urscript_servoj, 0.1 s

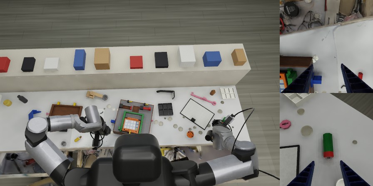R joints -37 -88 82 -92 -8 36 39, 337 -615 56, 50 -50 -71, -71 -71 0, 49. L joints -85 69 -94 -119 -97 -63 27, 287 193 118, -9 2 -100, 17 99 0, 55. Camera -1 -26 1341, 42 -2 -91, -4 -100 1
servoj([-0.6437, -1.5419, 1.4344, -1.6046, -0.1436, 0.6271, 0.6888]) # right
rq_move(133) # right
servoj([-1.4846, 1.1967, -1.6493, -2.0840, -1.6916, -1.1019, 0.4644]) # left
rq_move(118) # left

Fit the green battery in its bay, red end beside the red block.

rq_move(134) # right
servoj([-1.4662, 1.2509, -1.6578, -2.0755, -1.6670, -1.0861, 0.5278]) # left
rq_move(117) # left
